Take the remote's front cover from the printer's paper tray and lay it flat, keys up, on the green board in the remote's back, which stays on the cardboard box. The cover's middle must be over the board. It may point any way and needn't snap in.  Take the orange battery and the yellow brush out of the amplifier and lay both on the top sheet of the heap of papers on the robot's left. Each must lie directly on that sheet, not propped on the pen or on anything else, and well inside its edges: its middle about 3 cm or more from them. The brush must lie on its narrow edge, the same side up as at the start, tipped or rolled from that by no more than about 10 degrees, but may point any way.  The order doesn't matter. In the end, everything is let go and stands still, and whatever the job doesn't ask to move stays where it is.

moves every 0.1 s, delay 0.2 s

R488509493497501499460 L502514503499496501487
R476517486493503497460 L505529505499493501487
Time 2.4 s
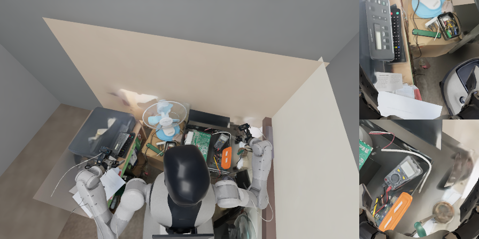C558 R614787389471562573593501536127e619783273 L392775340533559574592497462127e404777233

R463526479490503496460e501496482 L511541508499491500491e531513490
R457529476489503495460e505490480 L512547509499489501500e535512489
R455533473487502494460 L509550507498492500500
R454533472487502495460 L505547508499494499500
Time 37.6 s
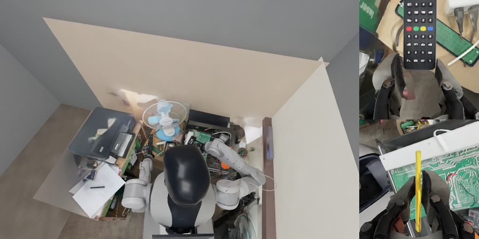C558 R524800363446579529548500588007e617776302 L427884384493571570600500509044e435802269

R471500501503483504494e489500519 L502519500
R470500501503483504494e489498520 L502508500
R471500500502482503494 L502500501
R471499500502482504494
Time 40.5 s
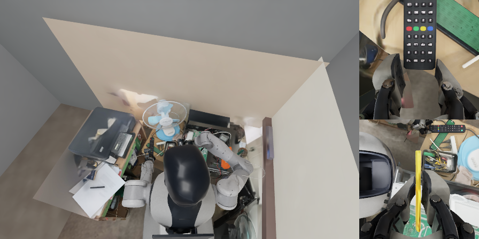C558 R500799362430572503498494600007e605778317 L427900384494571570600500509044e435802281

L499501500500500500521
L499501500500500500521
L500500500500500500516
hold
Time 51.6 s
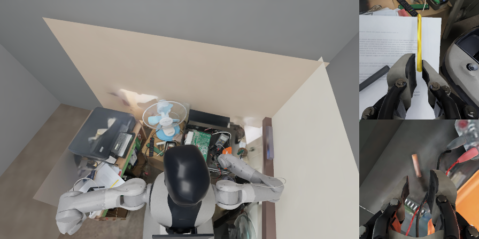C558 R574844363482587545590496544025e631754281 L371815289550544575583499445006e371718259

R501497505499491502500
R501497505500492502500
R501498503501496501500
R502498503
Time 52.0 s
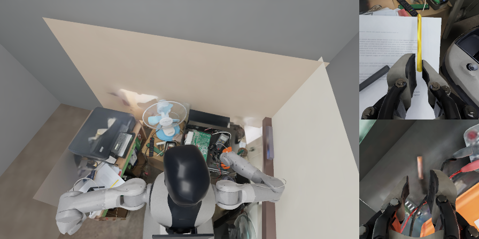C558 R573844363472587540582500557025e632753281 L371815289550544575583499445006e371718259

R502499502
hold
R501499501
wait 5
R500501500
R500502500
R500504500
R500505499 Le503498486
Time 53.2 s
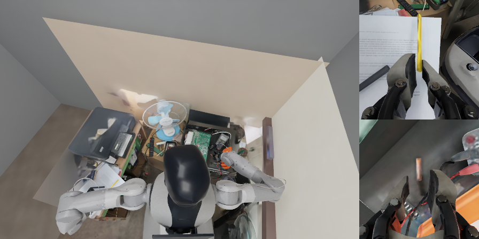C558 R573844364471587541581500559025e632753281 L371815289550544575583499445006e372718259

R500505499 Le504498482
R500505499 L498498502
R500506499 L499499502
R500506498
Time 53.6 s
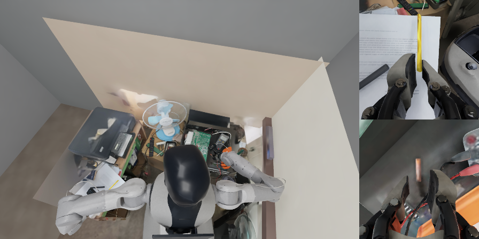C558 R573845364471587541581499559025e632754282 L371815289550544574583499445006e373717255

R500506498 Le504499485
R500505499 Le505499482
R499504499 L498500503
R499504499499499501500 L498502503
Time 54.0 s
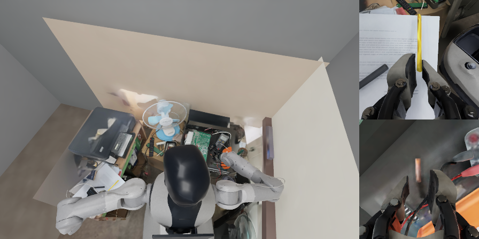C558 R574846364471587541581499559025e631754282 L371815288550545574583498445006e373718253

R500504498 L498503502
R500505499 L499504503e503505489
R499505498 L499504502e504505486
R499504499 L496502503
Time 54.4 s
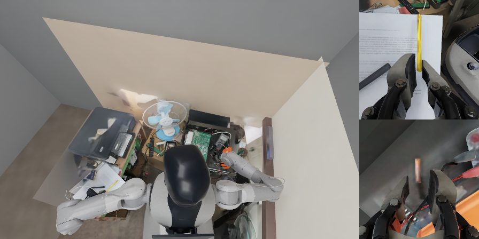C558 R574847364470587540581500559025e631755282 L370816289550545574583499445006e374719251

R500504499 L497503503
R500503499 L499502502
R500504498 L500502502e504504489
R499505499 L500503500e505505486
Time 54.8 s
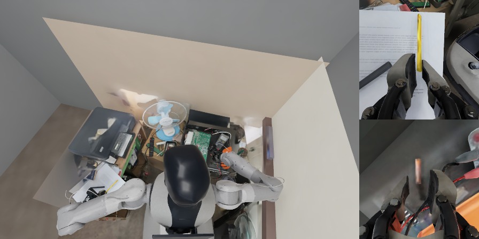C558 R573848364470587540581500559025e631755282 L369818289550544575584499445006e375721247

R499506498 L498502501
R499506498 L499503501
R500505498 L499503500
R500505499 L499503500e504504491
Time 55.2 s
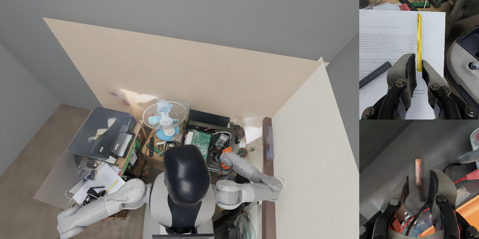C558 R573850364470586540581500559025e631756283 L369818289550544575584499445006e376722244

R500506499 L499504499e504505489
R499506499 L498503500
R499506498 L499503500
R500504499 L500504500
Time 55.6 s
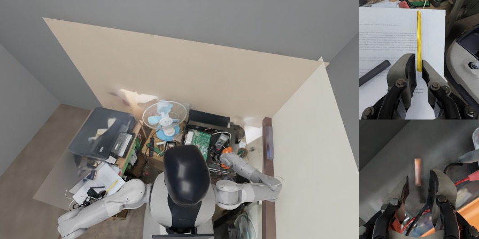C558 R574851364470587540581500559025e631757283 L369820289550544575583499445007e377724242

R500503499 L499505499e503506492
L499505499e504507490
L499503501
hold
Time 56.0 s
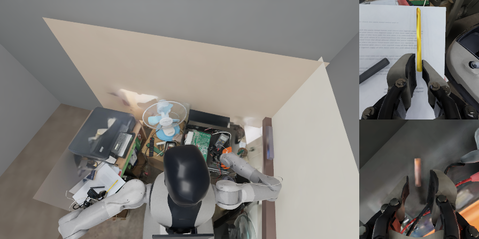C558 R574852364470587540581500559025e631757283 L369821289550544575583499445007e377726241

R500500500 L500500500
hold
hold
hold
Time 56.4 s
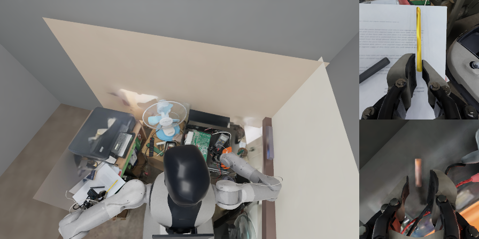C558 R573852364470587540580500559025e630757283 L369821289550544575584499445007e378727239

hold
R500501500500501500475 L500500500500500500525
R499502499500501500475 L500500500500500500525
R499502499500501500486 L500501500500500500518
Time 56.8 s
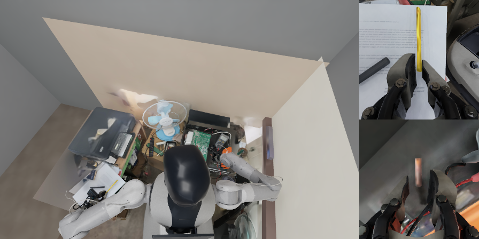C558 R574852364470587540581500559020e630757283 L369821289550544575584499445009e378727239

R499502499500500500494
R499502498500500500494
R499501498500500500494
R499501498 L499493499
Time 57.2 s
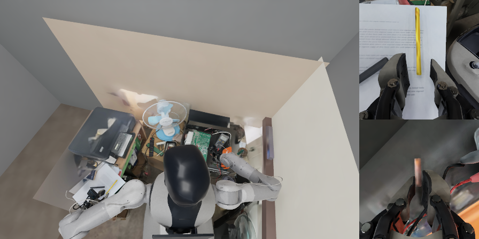C558 R573852365470586541581500559008e630758283 L369821289550544575584499445029e378727239

R499502498 L498485497
R499502498 L497481496e507489489
R499501498 L497480496e508490488
R499501498 L497486500
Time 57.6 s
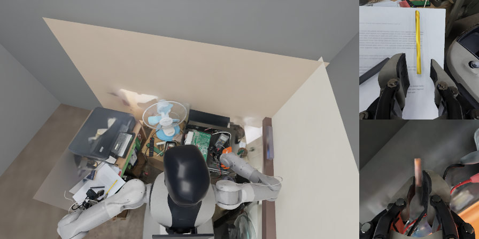C558 R573852365470586541581500559008e630758283 L368818288550544574583499445030e379724239

R499502498 L499494501
R499502498
R499501498
R499501497
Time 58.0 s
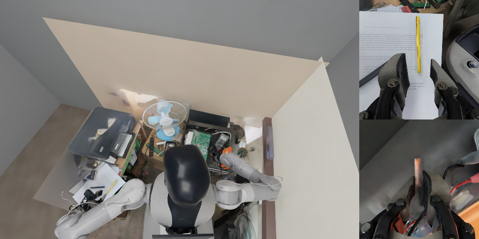C558 R573852365470586541581500559008e630757283 L367814287550544575584499445030e381722236

R499502497
R499502498
R500502498
R500501498
R500501498
R500502498
R499502498
R500501498
R500501498
R500502498
R500502498
R500501498
R500501498
R499502498
R500502498
R500501498
R500501498
R500502498
R500502498
R500501498
R500493498
R499486498
R499472500
R499463502
R500454503 L508497511500501500500e504499493
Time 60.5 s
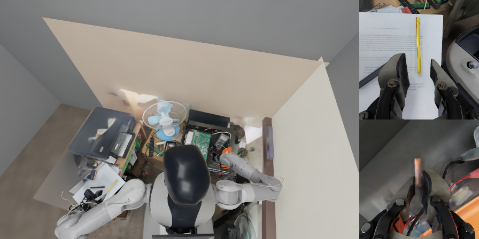C558 R573849363471587540581501559008e631755282 L368814287550544575584499445030e381722236

R499450503 L516493521500503500500e506494492
R496447503502498500494 L525487535502504500500
R493447503502498500494 L530485541501505500500
R479450503502494502494 L533483544501506500500
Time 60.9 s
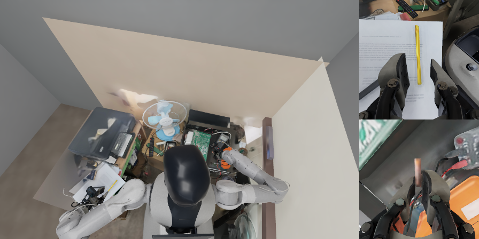C558 R573832364471587539581501558007e633748279 L371813293551545573582499443030e382720234

R467453503503490503494 L534483543501506500500
R456459503504487505494 L536484542501507500500
R450463503504486505494 L537484541500508500500e495491513
R446469502504485506494 L539485540500511501500e491492518
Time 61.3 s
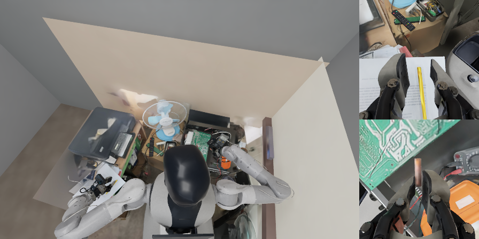C558 R564814364464585538575502566007e633746279 L383807310556545569578499437030e382716235

R444471503504485506494 L542488537500514501500
R442479501504484506494 L544488535500515500500
R440484501504483507494e481541537 L545488534500517501500
R441491501503483506494e475544538 L547488533501518501500
